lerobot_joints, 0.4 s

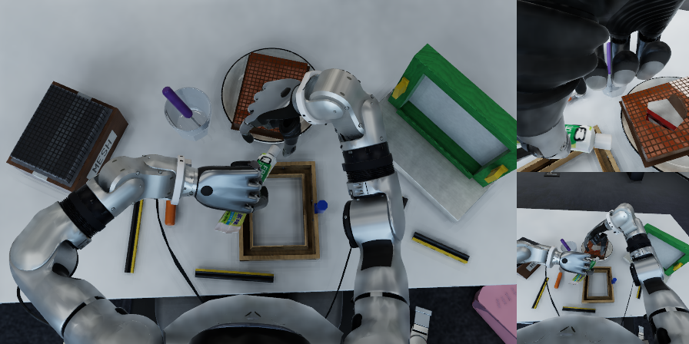R joints -62 -15 14 44 -28 -44 81, 314 -15 154, -46 -1 -89, -39 -90 22, 51, tips 2 -61 140, 1 -127 137, 13 -74 87, 27 -78 83, 40 -81 75. L joints -46 55 -56 -8 78 -38 30, 257 12 113, 40 -38 -84, -37 -90 23, 26, tips -4 75 133, -6 115 132, 5 79 82, 19 82 79, 34 82 75. Camera 61 -6 947, 25 1 -97, 4 -100 0
{"right_j1.pos": -62.1, "right_j2.pos": -15.0, "right_j3.pos": 14.0, "right_j4.pos": 44.3, "right_j5.pos": -27.5, "right_j6.pos": -44.5, "right_j7.pos": 81.5, "right_grip.pos": 61, "right_thumb_x.pos": 2.0, "right_thumb_y.pos": -61.3, "right_thumb_z.pos": 139.6, "right_index_x.pos": 1.1, "right_index_y.pos": -127.1, "right_index_z.pos": 137.1, "right_middle_x.pos": 13.1, "right_middle_y.pos": -74.0, "right_middle_z.pos": 87.2, "right_ring_x.pos": 26.8, "right_ring_y.pos": -78.0, "right_ring_z.pos": 82.6, "right_little_x.pos": 39.8, "right_little_y.pos": -80.9, "right_little_z.pos": 74.6, "left_j1.pos": -45.9, "left_j2.pos": 55.4, "left_j3.pos": -56.0, "left_j4.pos": -7.7, "left_j5.pos": 77.7, "left_j6.pos": -38.3, "left_j7.pos": 30.1, "left_grip.pos": 31, "left_thumb_x.pos": -4.1, "left_thumb_y.pos": 75.2, "left_thumb_z.pos": 133.4, "left_index_x.pos": -5.8, "left_index_y.pos": 115.2, "left_index_z.pos": 132.4, "left_middle_x.pos": 5.0, "left_middle_y.pos": 78.8, "left_middle_z.pos": 82.1, "left_ring_x.pos": 19.4, "left_ring_y.pos": 82.4, "left_ring_z.pos": 79.2, "left_little_x.pos": 33.9, "left_little_y.pos": 82.5, "left_little_z.pos": 75.2}

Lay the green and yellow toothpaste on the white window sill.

{"right_j1.pos": -59.4, "right_j2.pos": -14.5, "right_j3.pos": 14.5, "right_j4.pos": 40.2, "right_j5.pos": -29.1, "right_j6.pos": -42.6, "right_j7.pos": 80.7, "right_grip.pos": 65, "right_thumb_x.pos": 2.2, "right_thumb_y.pos": -61.8, "right_thumb_z.pos": 139.6, "right_index_x.pos": 1.2, "right_index_y.pos": -126.6, "right_index_z.pos": 137.1, "right_middle_x.pos": 13.1, "right_middle_y.pos": -74.0, "right_middle_z.pos": 87.2, "right_ring_x.pos": 26.9, "right_ring_y.pos": -78.0, "right_ring_z.pos": 82.6, "right_little_x.pos": 39.8, "right_little_y.pos": -80.9, "right_little_z.pos": 74.6, "left_j1.pos": -45.8, "left_j2.pos": 55.3, "left_j3.pos": -56.0, "left_j4.pos": -8.0, "left_j5.pos": 77.7, "left_j6.pos": -38.2, "left_j7.pos": 30.1, "left_grip.pos": 15, "left_thumb_x.pos": -4.4, "left_thumb_y.pos": 74.5, "left_thumb_z.pos": 133.6, "left_index_x.pos": -5.9, "left_index_y.pos": 115.3, "left_index_z.pos": 132.4, "left_middle_x.pos": 5.0, "left_middle_y.pos": 78.8, "left_middle_z.pos": 82.1, "left_ring_x.pos": 19.4, "left_ring_y.pos": 82.4, "left_ring_z.pos": 79.2, "left_little_x.pos": 33.9, "left_little_y.pos": 82.5, "left_little_z.pos": 75.2}
